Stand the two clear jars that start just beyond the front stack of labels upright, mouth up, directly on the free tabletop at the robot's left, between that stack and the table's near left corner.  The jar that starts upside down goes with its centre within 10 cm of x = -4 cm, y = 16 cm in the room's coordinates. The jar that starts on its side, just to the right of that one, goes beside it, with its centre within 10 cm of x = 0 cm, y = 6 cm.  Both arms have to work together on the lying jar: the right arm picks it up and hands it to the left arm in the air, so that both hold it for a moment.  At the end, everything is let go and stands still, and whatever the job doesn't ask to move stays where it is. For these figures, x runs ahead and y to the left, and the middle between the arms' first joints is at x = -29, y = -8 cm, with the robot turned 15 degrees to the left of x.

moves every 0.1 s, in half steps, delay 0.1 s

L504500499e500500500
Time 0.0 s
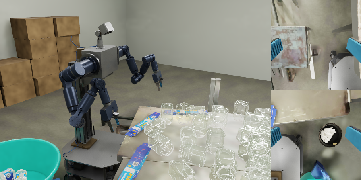C519 R463686603528596493470502405091e403665588 L555686794527596491469500405091e506665833

L511504494499498496500e499500503
L521506486497496492500e495502504
L530508478497494491500e498502505
L539510473493494488500e496502506
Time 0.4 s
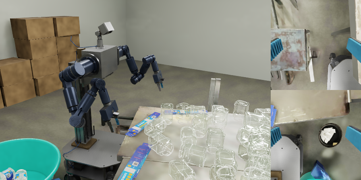C519 R464686603528596493470502405091e403664588 L559687791531595490471500404091e506665833

L548512468492494484500e492504507
L554514461493494481500e492504507
L559512457492494477500e492504507
L560512453491496476500e491506510
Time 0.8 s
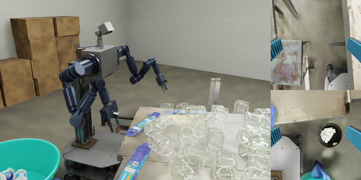C519 R464686603528596493470502405091e403664588 L570689782544589486475497403091e505666834

L558512447491500474500e491506510
L557508441492504471500e490506508
L551506435491506469500e490506508
L542504427489512470500e489506510
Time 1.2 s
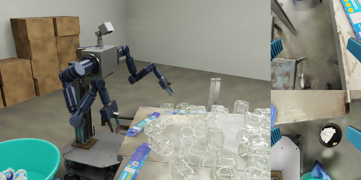C519 R464686603528596493470502405091e403664588 L582691770561576479473496404091e502667836

L528506420489518470500e488506509
L515504412489520470500e488506509
L498506405490524472500e489506506
L481508400491530476500e489506506
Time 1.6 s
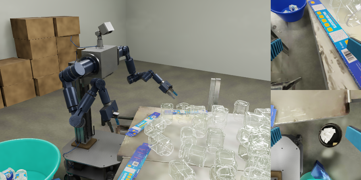C519 R464686603528596493470502405091e403664588 L586692754571561466460496408091e500668837

L462512401492534477500e488506509
L445514401491536480500e488506509
L429520402492536484500e488506509
L419524410493536488500e489504506
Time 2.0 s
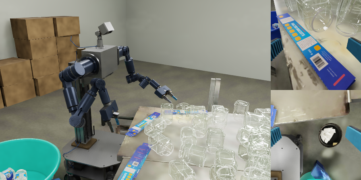C519 R464686603528596493470502405091e403664588 L576694730568546442436498423091e498670839

L411524419494538489500e490504508
L407526431495536491500e490504508
L407528442496532495500e489504506
L415526454497528497500e491502505
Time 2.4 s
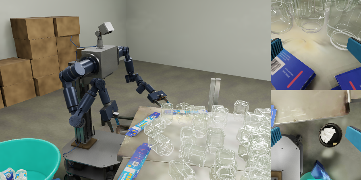C519 R464686603528596493470502405091e403664588 L557700714553539425418500442091e496671840

L428522466497524499500e493502505
L447516477497518499500e495500504
L468510488498510501500e499500503
L486504497e501500502
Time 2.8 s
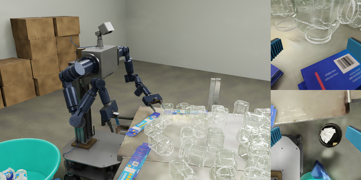C519 R464686603528596493470502405091e403664588 L547703709544537418412500452091e495671840

L496502501
hold
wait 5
L505502492499498498500e493506488
L518508472501496496500e479520461
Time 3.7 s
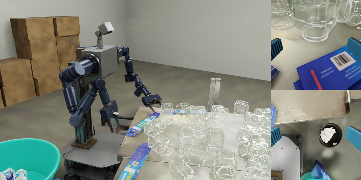C519 R464686603528596493470502405091e403664588 L546704708544537418412500453091e493672837

L529516451501494496500e462532429
L533522439498490501500e450534408
L524526436497490503500e447528400
L512526445499494504500e452518413
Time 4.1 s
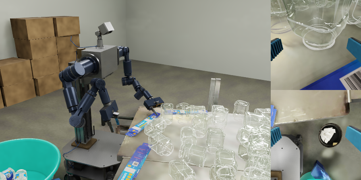C519 R464686603528596493470502405091e403664588 L551708699548537421414502449091e487677826

L504518463499496504500e469508443
L501506485e487502477
hold
hold
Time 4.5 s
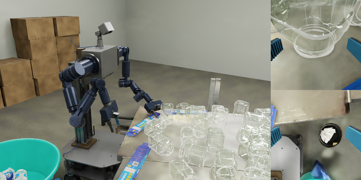C519 R464686603528596493470502405091e403664588 L552711692550537422415500447091e481679815

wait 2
L503508497
L507514491
L509516488
L509514490
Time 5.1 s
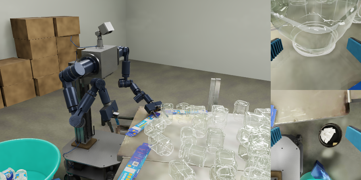C519 R464686603528596493470502405091e403664588 L553714692549538422415500447091e480679813

L507510491
L507506489
L507504489
L507504489
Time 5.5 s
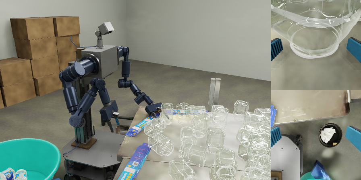C519 R464686603528596493470502405091e403664588 L555716689549538422415500447091e480678810

L507504489
L507504489
L504504494
hold
